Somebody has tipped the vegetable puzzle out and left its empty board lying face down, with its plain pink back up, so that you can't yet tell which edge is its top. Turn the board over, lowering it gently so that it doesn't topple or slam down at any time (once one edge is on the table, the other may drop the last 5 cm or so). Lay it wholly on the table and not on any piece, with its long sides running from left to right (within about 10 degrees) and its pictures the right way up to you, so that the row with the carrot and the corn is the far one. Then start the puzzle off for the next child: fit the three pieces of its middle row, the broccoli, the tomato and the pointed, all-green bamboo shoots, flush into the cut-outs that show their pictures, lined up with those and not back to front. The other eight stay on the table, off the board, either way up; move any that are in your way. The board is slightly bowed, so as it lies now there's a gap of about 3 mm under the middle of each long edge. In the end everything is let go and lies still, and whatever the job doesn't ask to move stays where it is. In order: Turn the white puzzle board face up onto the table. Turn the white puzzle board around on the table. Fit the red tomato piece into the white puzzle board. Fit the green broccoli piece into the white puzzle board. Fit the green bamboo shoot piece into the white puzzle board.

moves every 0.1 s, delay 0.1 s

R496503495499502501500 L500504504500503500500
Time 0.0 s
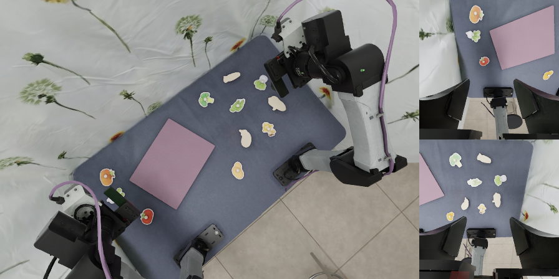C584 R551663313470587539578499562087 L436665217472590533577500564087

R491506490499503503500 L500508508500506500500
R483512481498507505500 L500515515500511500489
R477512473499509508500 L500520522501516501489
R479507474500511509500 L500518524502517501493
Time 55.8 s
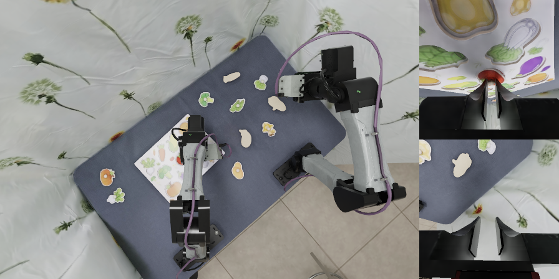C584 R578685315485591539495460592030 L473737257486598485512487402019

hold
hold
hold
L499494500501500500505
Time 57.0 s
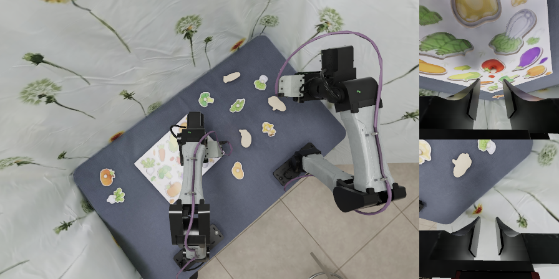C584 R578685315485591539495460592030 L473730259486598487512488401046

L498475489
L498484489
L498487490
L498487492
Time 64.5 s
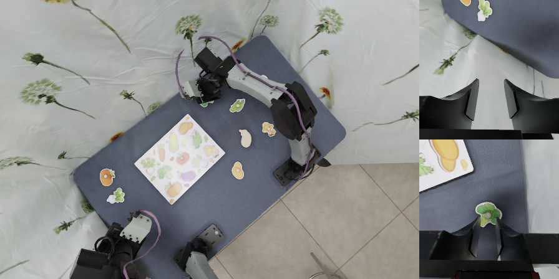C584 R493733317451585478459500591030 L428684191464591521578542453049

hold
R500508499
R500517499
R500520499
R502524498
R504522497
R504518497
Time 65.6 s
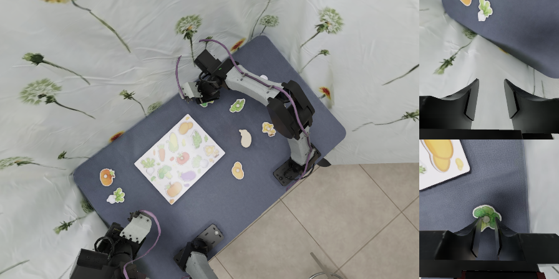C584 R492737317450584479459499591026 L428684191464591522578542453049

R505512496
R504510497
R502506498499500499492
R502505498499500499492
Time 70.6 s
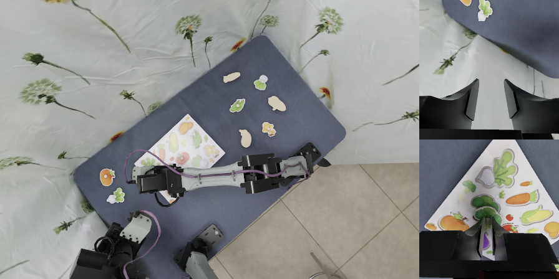C584 R456736244458590513504488599013 L428684191464591522578542453049

R484488504504503507490
R486488505504503506490
R486488506503503506490
R486489505503503506490
R486488505503503506490
R487489505503503506490
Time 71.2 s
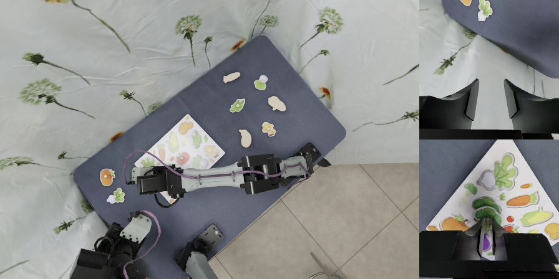C584 R455736243456589513505487599013 L428684191464591522578542453049

R488489505503502506490
R491489504503502505490
R493490503502501503490
R495491501
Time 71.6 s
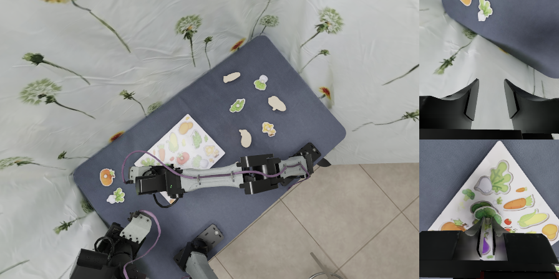C584 R452735244454587516507485599013 L428684191464591522578542453049

R498495500
R503500500
R504502500
R504502500
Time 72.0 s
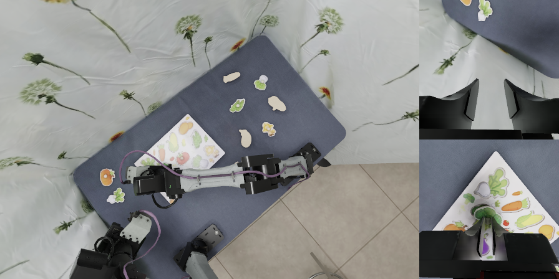C584 R451733245451586517508485598013 L428684191464591522578542453049

R504502500
R504502500
R504502500
R504502500
R504502500
R503501500
R503501500
R502501500
hold
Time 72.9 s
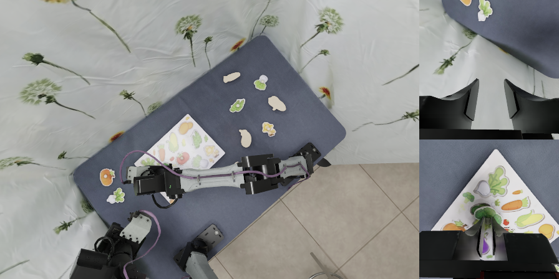C584 R451733245452586517508484598013 L428684191464591522578542453049

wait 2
R500503499499501500490
R500506498
R500508497498502500490
R499508497
R498506497
R497506497
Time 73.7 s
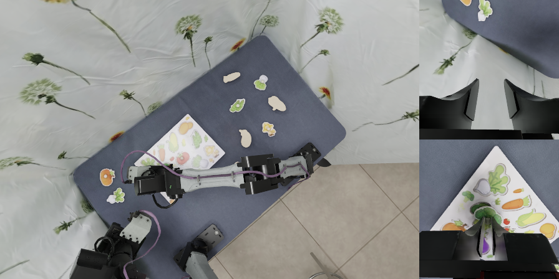C584 R452734245453587517508485598013 L428684191464591522578542453049

R497506497
R497506497
R497506498
R497505498
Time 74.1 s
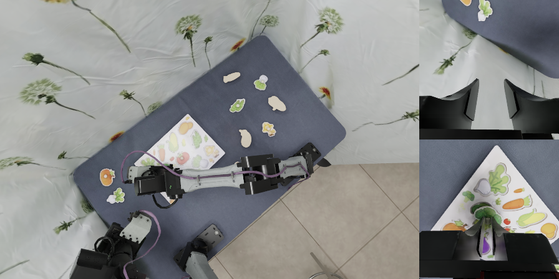C584 R452734244453587517509485598013 L428684191464591522578542453049

R497502498
R497499498
R497499499
R499499499
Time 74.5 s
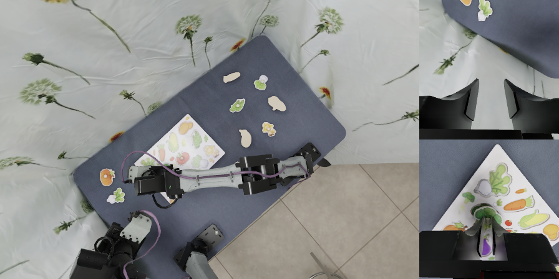C584 R452735244453587517510485598013 L428684191464591522578542453049

hold
hold
hold
hold
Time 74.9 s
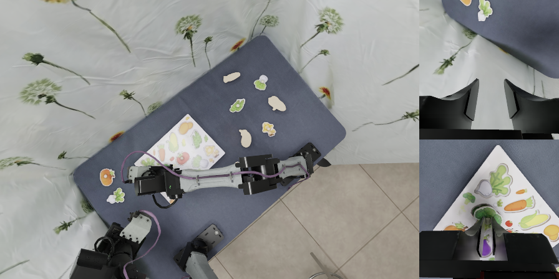C584 R451736244453587517510486599013 L428684191464591522578542453049

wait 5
R500500500501500499490
R500501500501499499490
R500502500
R500504500
R500505500
R500506500
R500506500
R500505500
R500506500
R500506501
R500506501
R500504501
hold
hold
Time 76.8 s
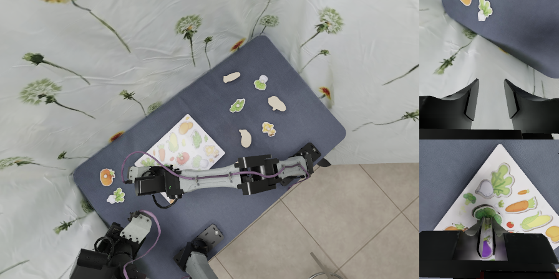C584 R451737244453587517509486599013 L428684191464591522578542453049

R499502499
R499502498501499499490
R497502496
R496502493500499500490
R497502494
R499501496
R499501497
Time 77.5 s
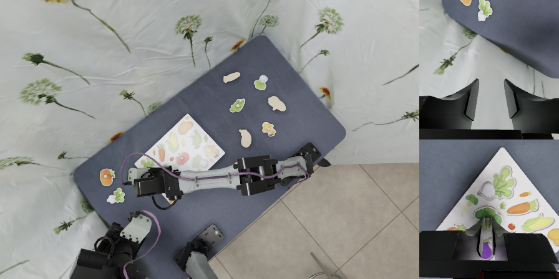C584 R450737243453586517508486599013 L428684191464591522578542453049

R499501497
R500501497
R501501498
R501501499
hold
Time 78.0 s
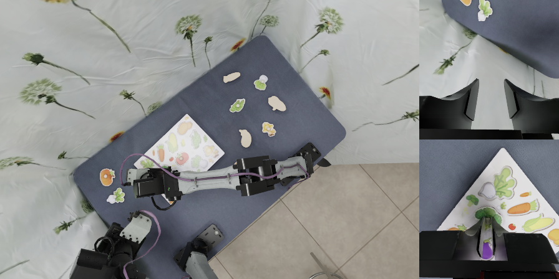C584 R450737242452586517508486599013 L428684191464591522578542453049

R502501499
R502501499
R502501499
R502501500
R502501500
R502501500
R502501500500500499514
R502501500500500499513
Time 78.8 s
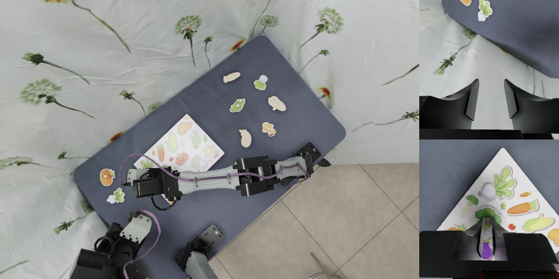C584 R450737242453586517508486599013 L428684191464591522578542453049

R502501500500500499511
hold
hold
hold
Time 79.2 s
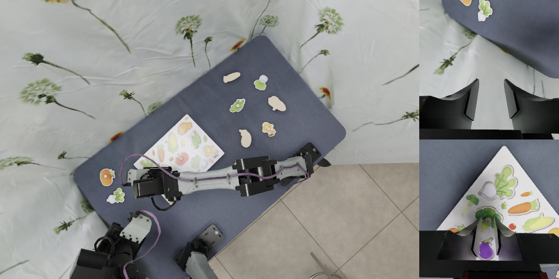C584 R450738242453587517508485599024 L428684191464591522578542453049

R501494501500500500506
R501490502500500500506
R501484503500500500508
R501479503500500500505
R500473503
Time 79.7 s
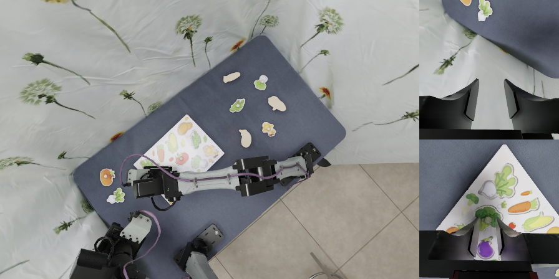C584 R451737242455588516507485599032 L428684191464591522578542453049

R496467503500501503500
R498456507500502504500
R502447511499504504500
R512450521498508503500
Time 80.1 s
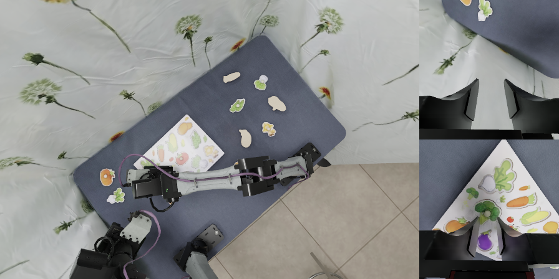C584 R453734242458589516506485599034 L428684191464591522578542453049

R520450529497512504500
R521452532497513505500
R525460537497515504500
R528470537497516503500
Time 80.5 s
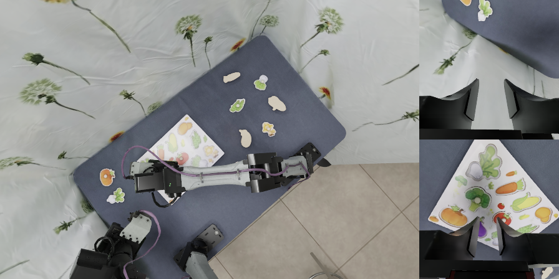C584 R459727247462591517514487598034 L428684191464591522578542453049

R531477537497517502500
R522478529498513503500
R520476529498513504500
R523476530498514505500
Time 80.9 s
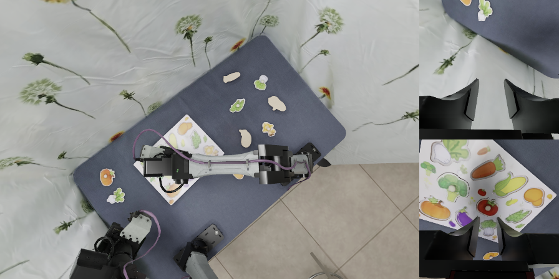C584 R468727257469593520526488596034 L428684191464591522578542453049

R529477535497516504500
R520476530498513506500
R519477530498513506500
R522480529498513505500
